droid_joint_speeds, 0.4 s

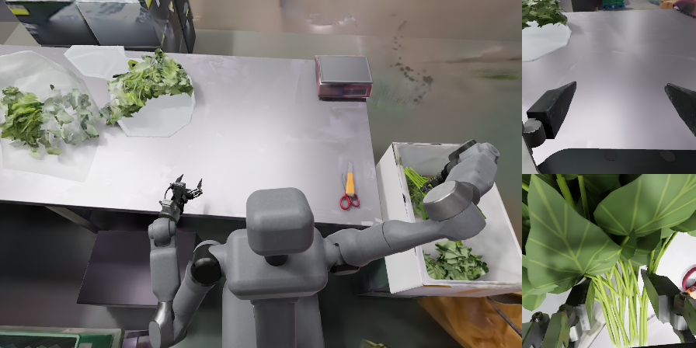R joints -62 -56 -22 85 -98 10 63, 279 -650 198, 13 1 -99, -48 88 -5, 49. L joints 97 -59 -71 -135 -40 34 23, 416 335 131, 92 -25 -29, -27 -96 -1, 88. Camera -182 50 1251, 47 -2 -88, -5 -100 -1

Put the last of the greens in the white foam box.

[-0.12, 0.27, -0.07, -0.42, -0.21, -0.45, 0.24, 0.50, 0.00, 0.00, 0.00, 0.00, 0.00, 0.00, 0.00, 0.00]
